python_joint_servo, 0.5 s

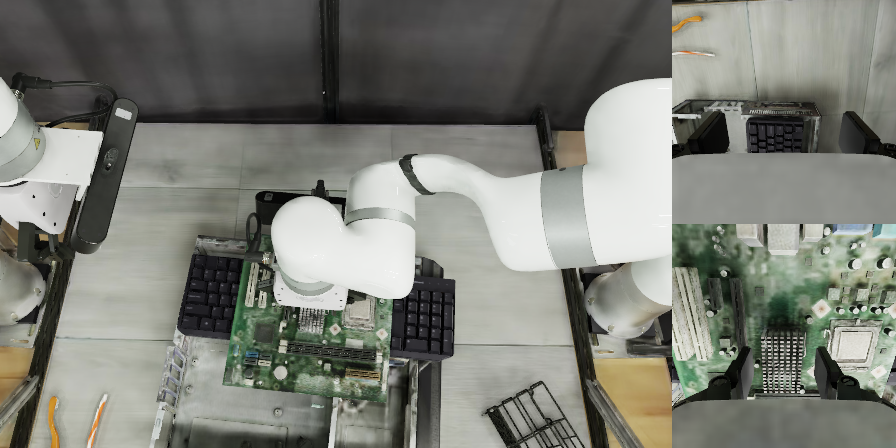R joints 46 21 -43 74 14 58 92, -54 -6 160, 4 0 -100, -7 -100 -1, 57. L joints -3 -45 1 44 1 90 1, -5 299 326, 2 2 -100, 100 -5 2, 89. Camera -312 -37 973, 43 0 -90, 2 -100 1
right.servo_j([0.810, 0.370, -0.742, 1.287, 0.239, 1.012, 1.600])
right.gripper.move(0.057)
left.servo_j([-0.059, -0.791, 0.011, 0.764, 0.011, 1.570, 0.022])
left.gripper.move(0.089)

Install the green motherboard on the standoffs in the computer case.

right.servo_j([0.807, 0.377, -0.739, 1.279, 0.245, 1.001, 1.595])
right.gripper.move(0.056)
